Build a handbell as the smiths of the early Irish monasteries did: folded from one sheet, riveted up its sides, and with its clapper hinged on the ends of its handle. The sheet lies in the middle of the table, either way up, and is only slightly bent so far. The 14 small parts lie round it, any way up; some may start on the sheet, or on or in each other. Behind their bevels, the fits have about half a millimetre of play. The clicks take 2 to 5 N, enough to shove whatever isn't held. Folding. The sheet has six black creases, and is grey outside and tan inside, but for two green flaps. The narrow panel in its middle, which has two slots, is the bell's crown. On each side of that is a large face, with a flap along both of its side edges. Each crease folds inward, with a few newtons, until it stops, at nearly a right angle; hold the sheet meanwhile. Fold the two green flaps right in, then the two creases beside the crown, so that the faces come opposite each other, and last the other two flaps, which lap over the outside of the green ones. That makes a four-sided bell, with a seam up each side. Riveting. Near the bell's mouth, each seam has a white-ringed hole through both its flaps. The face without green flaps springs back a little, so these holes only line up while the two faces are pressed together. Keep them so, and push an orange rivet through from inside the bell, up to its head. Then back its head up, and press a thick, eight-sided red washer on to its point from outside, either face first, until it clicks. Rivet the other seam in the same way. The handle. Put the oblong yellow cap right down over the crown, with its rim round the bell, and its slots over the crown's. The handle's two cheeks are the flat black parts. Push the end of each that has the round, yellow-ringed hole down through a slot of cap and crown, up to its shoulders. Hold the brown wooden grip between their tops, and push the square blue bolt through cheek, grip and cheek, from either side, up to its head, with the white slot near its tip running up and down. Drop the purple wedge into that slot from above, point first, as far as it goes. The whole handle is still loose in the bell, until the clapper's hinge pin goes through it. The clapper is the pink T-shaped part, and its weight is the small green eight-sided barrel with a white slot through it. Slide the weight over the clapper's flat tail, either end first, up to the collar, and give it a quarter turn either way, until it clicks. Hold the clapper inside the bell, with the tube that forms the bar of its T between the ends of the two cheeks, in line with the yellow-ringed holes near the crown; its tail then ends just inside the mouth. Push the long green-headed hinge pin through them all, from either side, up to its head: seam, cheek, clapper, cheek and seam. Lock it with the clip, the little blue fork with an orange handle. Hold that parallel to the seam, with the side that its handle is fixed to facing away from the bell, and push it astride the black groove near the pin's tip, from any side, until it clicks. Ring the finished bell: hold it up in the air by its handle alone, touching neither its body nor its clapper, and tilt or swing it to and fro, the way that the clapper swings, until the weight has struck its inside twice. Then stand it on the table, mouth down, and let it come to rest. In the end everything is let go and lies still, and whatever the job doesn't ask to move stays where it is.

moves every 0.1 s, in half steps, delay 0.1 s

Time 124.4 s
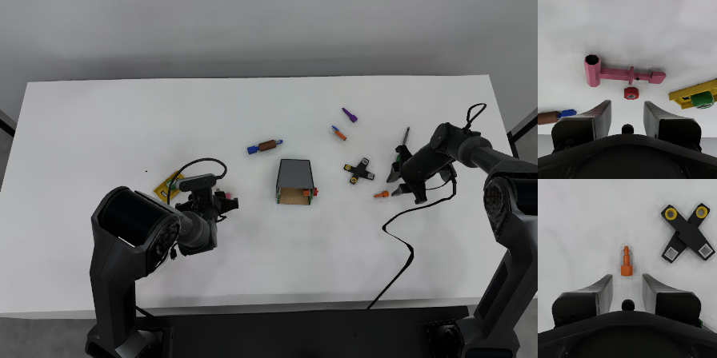C568 R575731337480598492479503598029 L460731333492571570401500489034

L487498532507498500500
L488494533510498499500
L489494531508498498500
L491494530508498498500
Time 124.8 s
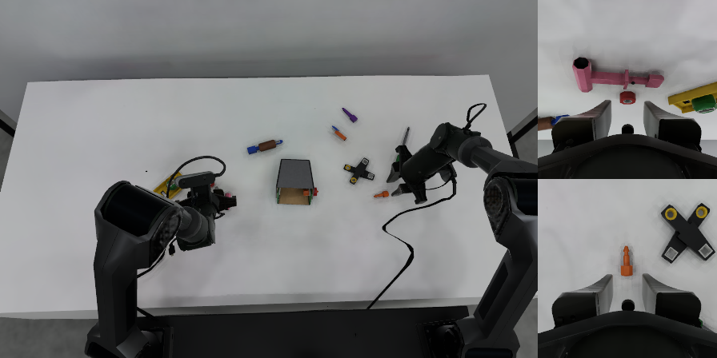C568 R575731337480598492479503598029 L458733335492572569401499490034

L491492530511496498500
L492488523509496497500
L493484522509496497500
L493480522511496498500
